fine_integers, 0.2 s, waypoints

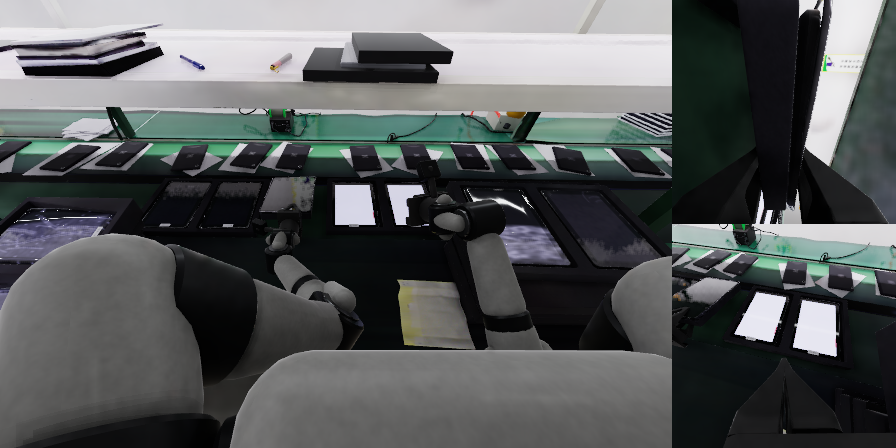R 560 -139 192, 79 19 -58, 24 -97 0, 0. L 667 195 71, 98 0 -18, 18 1 98, 30. Base. Camera 65 61 638, 69 0 -72, 0 -100 1
55961,-13867,19218,-26838,-3193,-13741,0,66750,19491,7063,13385,13508,11156,2964,0,0,0

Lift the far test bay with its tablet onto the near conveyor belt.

55962,-13865,19208,-26839,-3179,-13728,0,67236,19555,8144,13205,13272,11343,0,0,0,2
